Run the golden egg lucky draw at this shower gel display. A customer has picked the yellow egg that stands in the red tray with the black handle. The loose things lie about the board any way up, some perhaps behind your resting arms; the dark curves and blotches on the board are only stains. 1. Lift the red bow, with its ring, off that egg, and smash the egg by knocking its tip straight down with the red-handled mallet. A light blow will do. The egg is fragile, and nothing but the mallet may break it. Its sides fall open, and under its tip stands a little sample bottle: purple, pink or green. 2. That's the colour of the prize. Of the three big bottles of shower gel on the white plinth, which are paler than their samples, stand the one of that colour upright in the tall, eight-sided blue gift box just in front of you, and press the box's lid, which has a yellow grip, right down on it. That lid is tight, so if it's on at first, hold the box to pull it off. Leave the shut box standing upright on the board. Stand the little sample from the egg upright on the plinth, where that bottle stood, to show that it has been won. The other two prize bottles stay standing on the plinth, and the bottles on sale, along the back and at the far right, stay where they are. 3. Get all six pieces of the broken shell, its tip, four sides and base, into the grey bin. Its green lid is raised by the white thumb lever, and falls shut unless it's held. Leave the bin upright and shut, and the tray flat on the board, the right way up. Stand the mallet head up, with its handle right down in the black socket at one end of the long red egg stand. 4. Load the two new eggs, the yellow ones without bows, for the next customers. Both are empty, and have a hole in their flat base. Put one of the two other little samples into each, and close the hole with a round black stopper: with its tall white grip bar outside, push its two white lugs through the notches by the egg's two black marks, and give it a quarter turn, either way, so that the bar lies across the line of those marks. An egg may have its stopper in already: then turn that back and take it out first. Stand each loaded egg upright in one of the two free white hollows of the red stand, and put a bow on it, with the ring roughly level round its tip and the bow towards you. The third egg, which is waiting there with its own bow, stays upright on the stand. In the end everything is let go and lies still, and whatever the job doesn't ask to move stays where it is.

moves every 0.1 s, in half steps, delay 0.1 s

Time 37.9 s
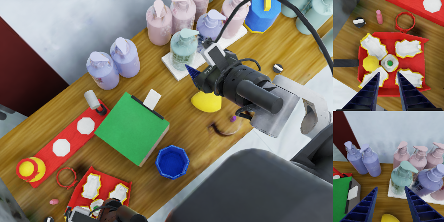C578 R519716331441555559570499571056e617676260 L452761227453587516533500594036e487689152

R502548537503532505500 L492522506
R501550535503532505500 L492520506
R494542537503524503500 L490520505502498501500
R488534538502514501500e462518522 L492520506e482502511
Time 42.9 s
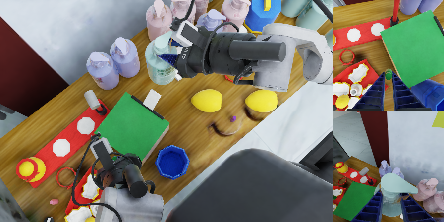C578 R496693327418551525530501595032e616658294 L466741267475586544588500548016e468690177

R504476447502462501490 L530494566500532500490
R505480449502462501490 L532494570500532500490
R507484450502464501490 L523514550500524500490
R506488447500466500490 L515530532500514500490
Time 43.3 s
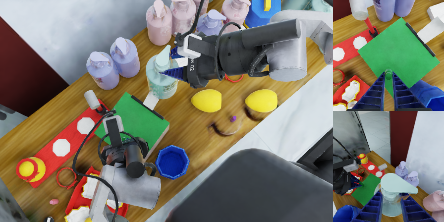C578 R497689316414550504504500600032e621641300 L472740278486587548596500529016e464689186

R508490446500470500490 L509534511498506499490
R506490444500472503490e501516496 L505524507e490496505
R506494441500472503490e499530492 L503512503500502500521e486494504
R503494439497474503490 L500504500499502502521
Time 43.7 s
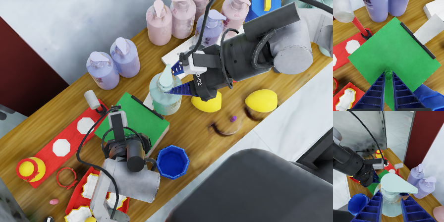C578 R500688301416551481477500597032e621636302 L474745282489587548597500523018e464688188

R503496439499476502490 L503500503500500500516
R503498433499476502490
R504504429499478502490 L504482490
R505506427499480502490e497530492 L506464481
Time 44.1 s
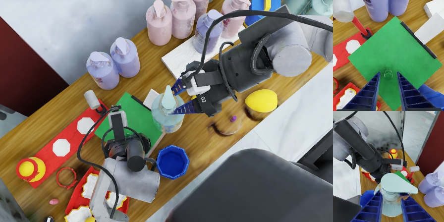C578 R501689290420551467462500593032e621639301 L473745282489587548597500523036e463687189

R508510427499482502490e498534487 L508454478
R505508427497482503490 L508454478
R508510427499482502490 L512482465517508502500
R507510426499482502490 L514508454531514504500
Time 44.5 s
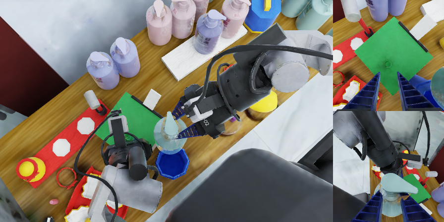C578 R503692274426550456449500586032e620645300 L475737277489585551598500522036e461687184

R506516436499484502490 L521522433529520504500
R503522445499488502490 L524510439526524504500
R501512469497494500490e496528489 L520500438520530507500
R499498486e499518492 L519492439516532509500
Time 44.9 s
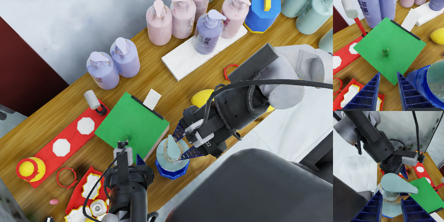C578 R504696264430551450441499581032e618649299 L477739268493574567600500510036e459684161

R496494499 L516486439514534512500
R497496500 L517484438512534513500
R498496499 L516484442512530513500
R498496499 L517486451512526511500
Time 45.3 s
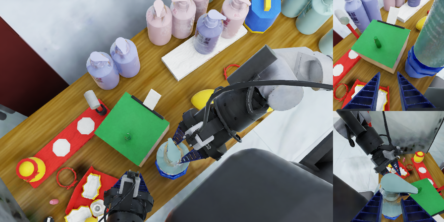C578 R504696262431550448440500580032e618651298 L480736254505565576598511483036e453670144

R497496500 L514490459509520508500
R497496500 L512494468506516508500
R497496500 L510494474508512507500
R497496500 L507494480506508505500
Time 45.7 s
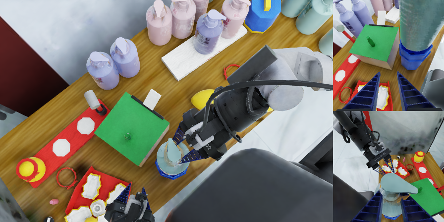C578 R504696262431550448440500580032e618651298 L482733246512561579594519471036e451662137

R497496500 L505498483505506504500
R497496500 L503496487503506503500
R497496500 L502498489502506504500
L502496491503506505500
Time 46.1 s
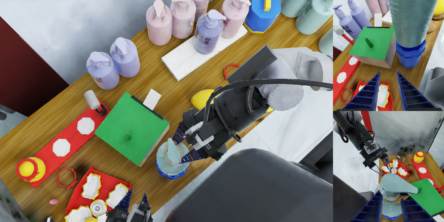C578 R504696262431550448440501580032e618651298 L483733243514559580592522468036e453659133

L504494490503504503500
L504496490503504503500
L502498494
hold
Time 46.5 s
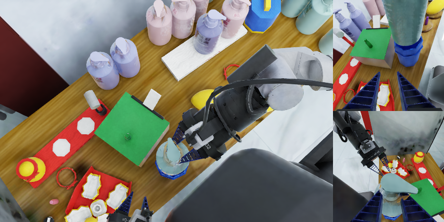C578 R504696262431550448440501580032e618651298 L484732241515558580590525465036e453657131

hold
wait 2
R503510497
R504520495503500500490
R505530497
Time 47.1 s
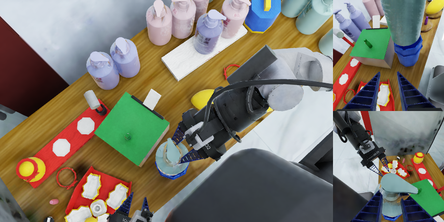C578 R504697262430550448440500580032e618652298 L484732241515558580590526465036e453657131

R503532500
R502546501498510499490
R503562503500520497490
R514576496498524493490
